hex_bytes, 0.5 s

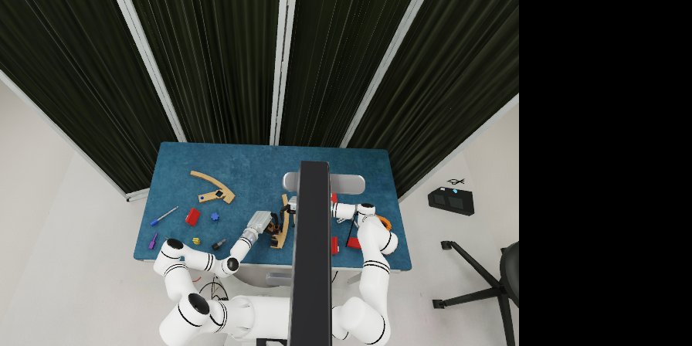R 125 1125 375, -48 61 -63, -84 -12 53, 42, tips -9 71 134, -8 134 140, -15 90 84, -33 89 79, -52 94 76. L 84 1187 372, 71 70 -12, 18 -2 98, 21, tips -7 70 134, -5 115 141, 5 84 87, 23 85 82, 42 91 79. Camera 1268, 1 88 48, 100 -1 0

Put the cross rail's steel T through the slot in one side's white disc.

80080080080080080086980080080080080080080080080080080080080080080081E7FC81D800800800FFF800800800800800800800800800800800800800800800
